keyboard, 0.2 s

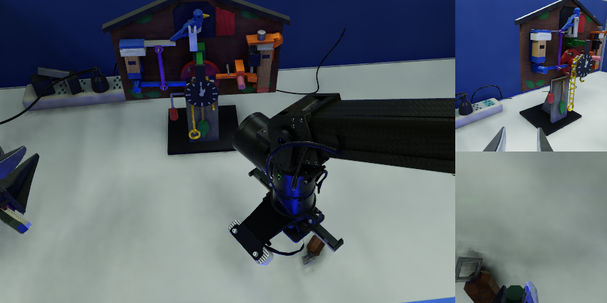R 102 571 356, 9 99 8, -62 -1 79, 11. L -283 430 385, 53 -14 84, 85 0 -53, 22. Camera 618, 0 73 68, 100 0 0

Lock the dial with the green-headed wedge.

R> a5 r24 s11 i3 e6 j2 x11 L> x1
